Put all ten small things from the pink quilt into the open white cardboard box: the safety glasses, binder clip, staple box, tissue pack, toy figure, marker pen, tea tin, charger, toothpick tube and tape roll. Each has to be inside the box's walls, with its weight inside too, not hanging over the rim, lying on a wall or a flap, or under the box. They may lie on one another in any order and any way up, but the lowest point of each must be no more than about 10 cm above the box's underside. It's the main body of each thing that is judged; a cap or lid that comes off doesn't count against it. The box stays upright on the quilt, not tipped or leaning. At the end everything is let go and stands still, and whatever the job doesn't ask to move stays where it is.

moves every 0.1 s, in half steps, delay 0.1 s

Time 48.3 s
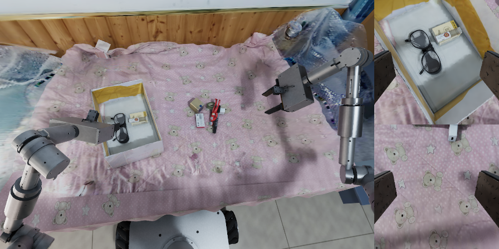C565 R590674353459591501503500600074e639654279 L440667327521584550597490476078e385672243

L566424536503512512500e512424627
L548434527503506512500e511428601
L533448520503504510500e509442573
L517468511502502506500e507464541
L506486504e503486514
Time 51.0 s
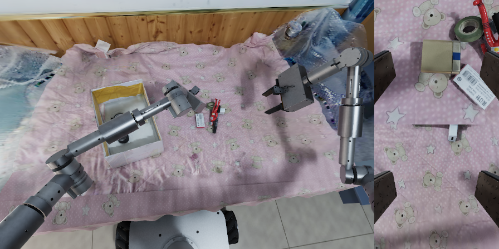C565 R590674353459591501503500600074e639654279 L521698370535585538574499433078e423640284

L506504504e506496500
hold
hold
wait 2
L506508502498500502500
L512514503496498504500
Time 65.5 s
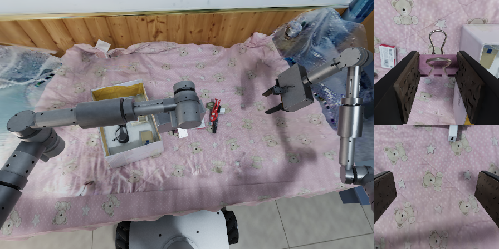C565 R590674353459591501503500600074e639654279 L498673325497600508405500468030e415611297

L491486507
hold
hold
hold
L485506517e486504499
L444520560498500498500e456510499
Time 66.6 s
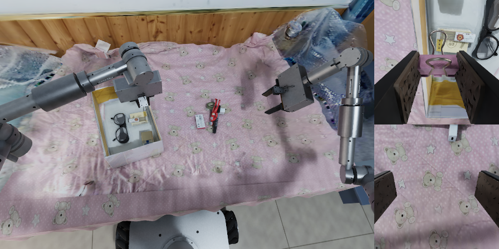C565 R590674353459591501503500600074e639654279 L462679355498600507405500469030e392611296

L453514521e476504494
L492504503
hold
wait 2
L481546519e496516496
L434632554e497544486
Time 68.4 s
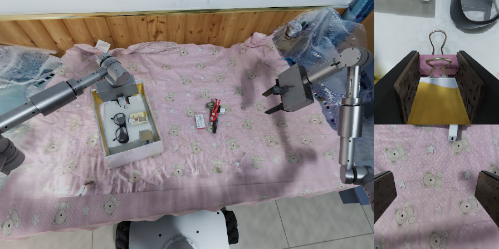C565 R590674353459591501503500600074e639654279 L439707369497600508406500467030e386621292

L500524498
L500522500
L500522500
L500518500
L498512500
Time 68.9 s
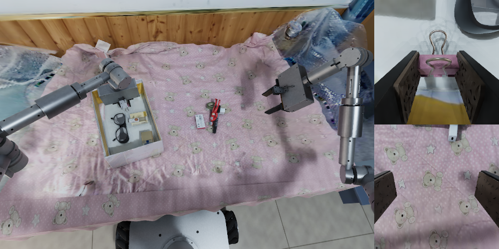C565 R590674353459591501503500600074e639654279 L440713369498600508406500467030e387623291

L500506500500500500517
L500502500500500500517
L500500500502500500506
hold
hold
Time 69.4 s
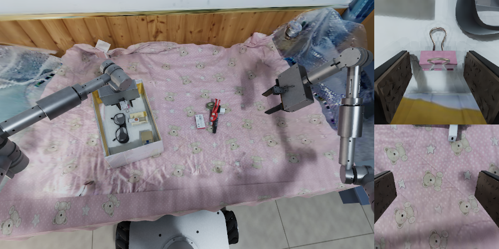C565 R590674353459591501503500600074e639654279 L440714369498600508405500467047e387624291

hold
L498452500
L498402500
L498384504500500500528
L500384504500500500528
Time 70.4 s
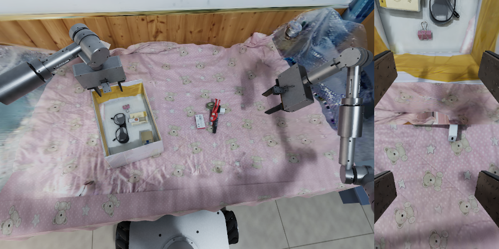C565 R590674353459591501503500600074e639654279 L431674364497600508405500468075e374608292

L486488495
hold
hold
L477504490e477504488
L418514467498500494500e421510455
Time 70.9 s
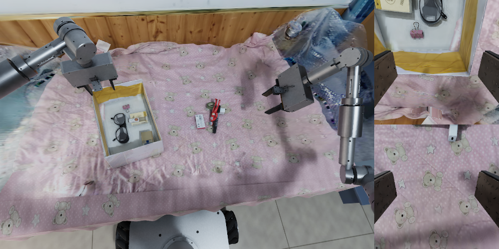C565 R590674353459591501503500600074e639654279 L427670362497600509405500468075e366606287

L350520432498498494500e362508409
L308516399e336494369
L311504381e347474352
L345494386500500506500e385460364
L405494420499500508500e434466409
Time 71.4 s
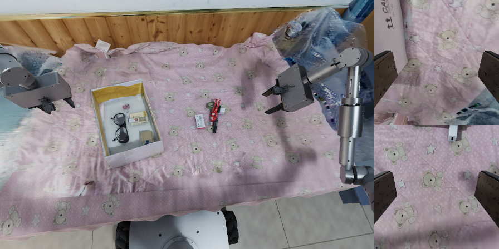C565 R590674353459591501503500600074e639654279 L388673339499600508406502467075e336605264

L460498465e474482462
L492500493
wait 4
Re500498504
R498502502498502498500e498498504
R494506502496506496500e496498506
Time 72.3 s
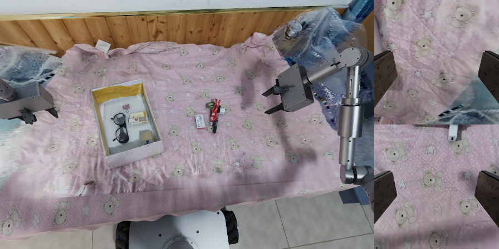C565 R589674353459591501503500600074e638654279 L380673332496600507406499467075e329601254

R490508503496510496500e494500504
R488510503494514494500e494500504
R486514503495518492500e492500505
R482516505495520492500e490500505
R480516505493522491500e488500507
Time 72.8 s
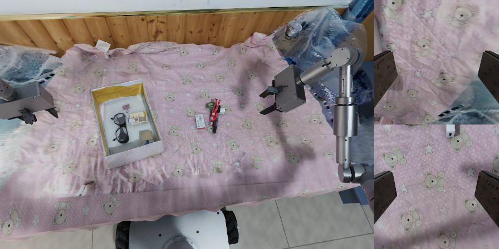C565 R586677354464593501516505599074e637654280 L380673332496600507406499467075e329601254

R478516507493526489500e487498509
R476520506495528488500e487500509
R476522506495528488500e486500507
R474520506495532488500e483500509
R473520508497534488500e483500509
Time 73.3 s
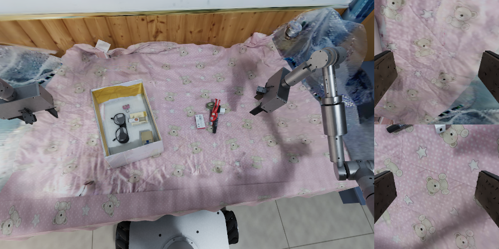C565 R580682355475597504542508590074e633654282 L380673332496600507406499467075e329601254

R473520508499534488500e483500509
R471520508501536488500e483500509
R471520508503538488500e481498511
R471518510505538488500e481498511
R471516510507538488500e479496513
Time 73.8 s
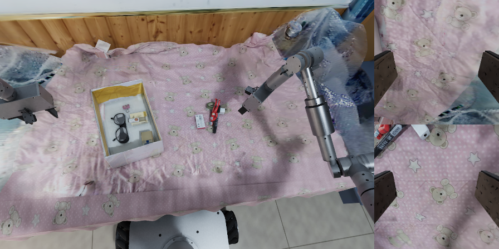C565 R573688358490599511575501567074e628653285 L380673332496600507406499467075e329601254

R471516510507538490500e479496513
R471514512509538491500e479496513
R471512512513538491500e479496513
R471510512514538493500e481496511
R471508512516536495500e481496511
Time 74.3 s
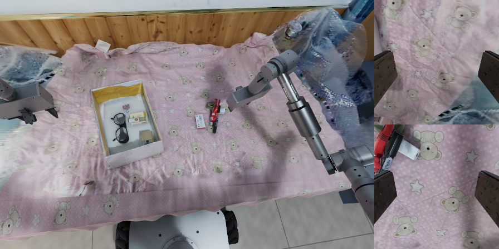C565 R566692361503598520592490537074e624652288 L380673332496600507406499467075e329601254

R471506512516536497500e481496511
R473506512518534497500e481496511
R473504512520532499500e483494509
R473504510518530501500e483494509
R475500512518528501500e483494509
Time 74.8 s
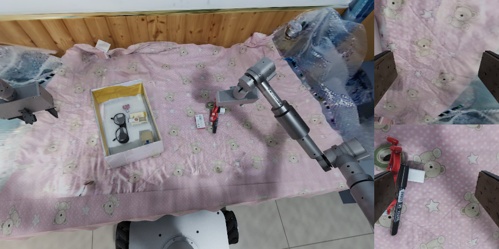C565 R559693364513593533599485502074e620651290 L380673332496600507406499467075e329601254

R475498512520526501500e483494509
R475498510520524503500e486496507
R477498509520522505500e488496507
R479498509518520505500e489496507
R481498509516518505500e488496507
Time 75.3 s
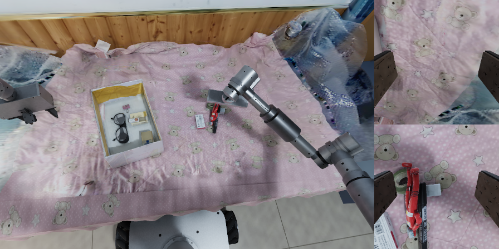C565 R553693367520587545597490476074e616650292 L380673332496600507406499467075e329601254

R481496509514514505500e490496505
R486496507514512505500e492496505
R488496505512510505500e494498504
R490498503508508503500e494498504
R492498501506506502500e494498504
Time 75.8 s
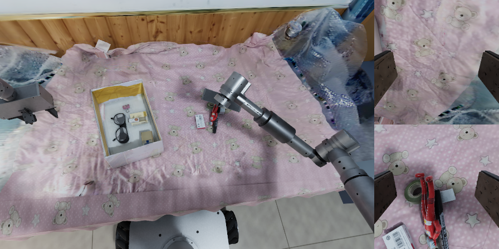C565 R549692369522582552593498463074e614649293 L380673332496600507406499467075e329601254

R496498502e498498502
Re500500500
hold
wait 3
R500510504500498500495
R501518510500496500495
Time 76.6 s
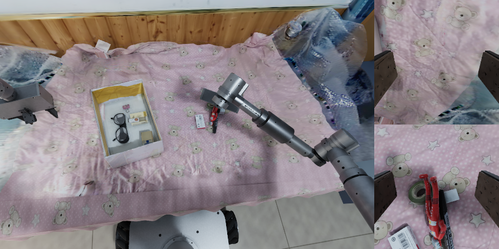C565 R548692369522581554592500462072e613649293 L380673332496600507406499467075e329601254

R501524508500496500492
R502526504500496500492e499524480
R500526502500496500492e496526476
R498526498500500500492
R500526498500500500492
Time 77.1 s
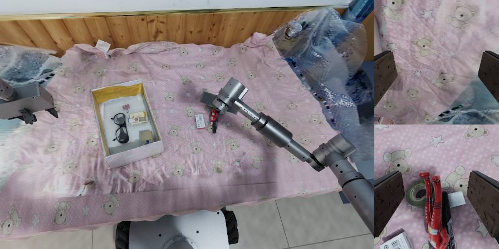C565 R548698371520581555594500465057e613653290 L380672332496600507406499467075e329601254

R500526500500500500492
R502520500500500500492
R500512500500500500492e493516486
R500510500500500500492e491516483
R498512498500500500492
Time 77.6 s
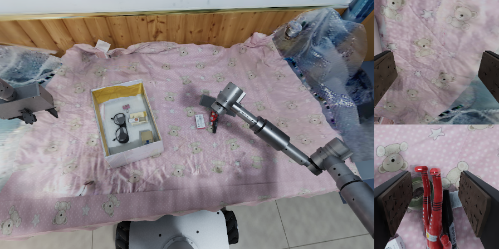C565 R548703371520581555594500465040e613655288 L380672332496600507406499467075e329601254

R500506498500500500492
R500502500500500500492
R500500500500500500492
R500500500500500500492
R500500500500500500492
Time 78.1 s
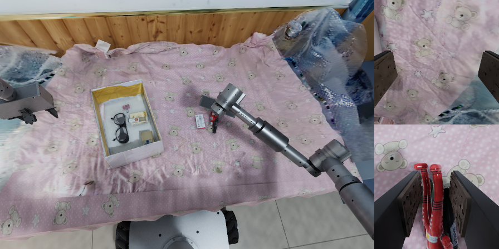C565 R548704370520581555594500465024e612656287 L380672332496600507406499467075e329601254

R500500500500500500492
R500500500500500500492
R500500500500500500493
R500500500500500500495
R500500500500500500495
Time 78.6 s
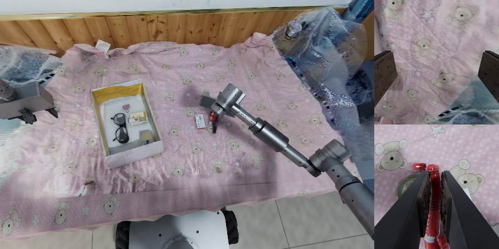C565 R548704370520581555594500465008e612656287 L380672332496600507406499467075e329601254

R500500500500500500495
R500500500500500500495
R500500500500500500506
R500452500
R500404500
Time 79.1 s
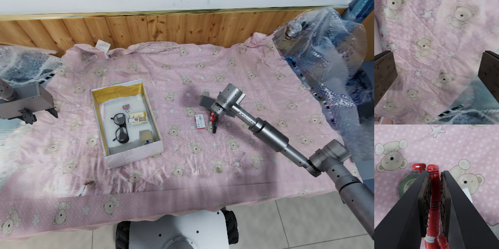C565 R548703370521581555594500465008e612656287 L380672332496600507406499467075e329601254

R476386496498484506500
R459392489495470510500
R441402482495466512500e493488510
R431410477495466512500e478494507
R457452485497482508500
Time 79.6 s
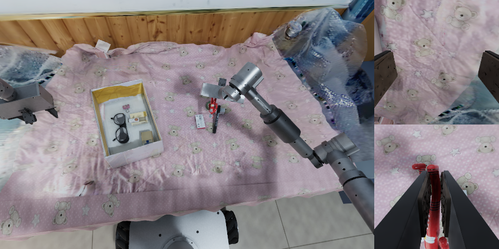C565 R539676368504584555599505485008e612650292 L380672332496600507406499467075e329601254

R486488495
hold
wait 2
R484496501500496502500e490502499
R442482498498484504500e458502497
R389468489496470506500e418502495
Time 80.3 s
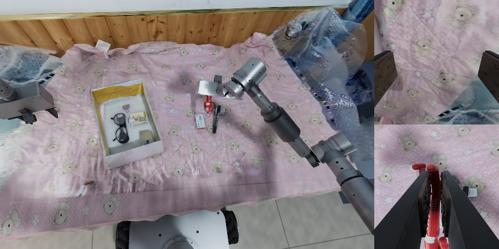C565 R532672366497584554599508493008e606650292 L380672332496600507406499467075e329601254

R345456476495458510500e385500486
R318454458493448510500e367496475
R312460438493444508500e362490465
R317466422493444508500e369486457
R339478415494450506500e387484453
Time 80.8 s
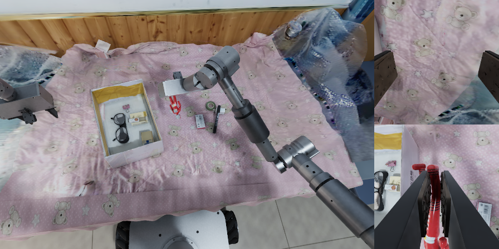C565 R490661356470586542592514536008e578649287 L380672332496600507406499467075e329601254

R375486422496460506500e415486458
R423492447498474504500e450492473
R469496480498490502500e479494489
R492498495
hold
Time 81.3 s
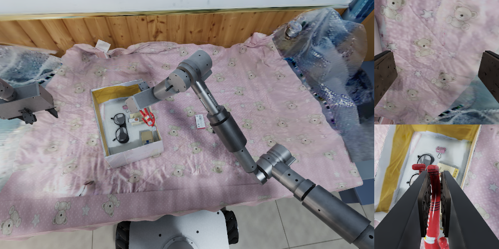C565 R468659342458586530579519558008e561647279 L380672332496600507406499467075e329601254

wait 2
R488516499e494502494
R454552493e479506479
R419592483e466508462
R404616466e459508451
R415610458e463508453
